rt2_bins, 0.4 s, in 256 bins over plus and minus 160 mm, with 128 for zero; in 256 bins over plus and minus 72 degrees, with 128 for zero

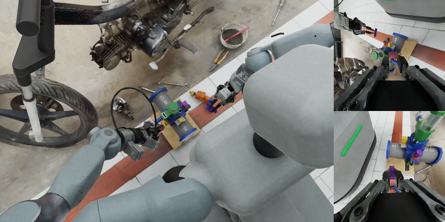R 202 -103 231, -9 64 -76, 97 21 6, 14. L 231 143 322, -3 -65 -76, -37 71 -60, 19. Camera 48 229 1376, 21 -13 -97, -53 -84 0

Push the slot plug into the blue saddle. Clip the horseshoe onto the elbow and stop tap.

0 113 166 149 133 137 114 255 138 120 135 122 152 153 255
